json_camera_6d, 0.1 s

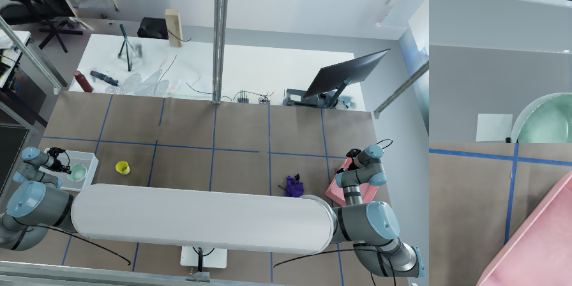R 777 206 1526, -6 54 84, 100 0 7, 88. L -935 188 1649, 18 44 88, 98 -1 -20, 3. Camera 1637, 2 -43 -90
{"right": {"position": [0.777, 0.206, 1.526], "rotation": [-0.042, -0.844, 0.535, 0.997, -0.002, 0.074], "gripper": 0.088}, "left": {"position": [-0.935, 0.188, 1.649], "rotation": [0.075, -0.898, 0.432, 0.980, -0.013, -0.198], "gripper": 0.003}}

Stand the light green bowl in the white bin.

{"right": {"position": [0.777, 0.206, 1.526], "rotation": [-0.042, -0.844, 0.535, 0.997, -0.002, 0.074], "gripper": 0.088}, "left": {"position": [-0.934, 0.189, 1.656], "rotation": [0.076, -0.898, 0.433, 0.980, -0.012, -0.198], "gripper": 0.002}}
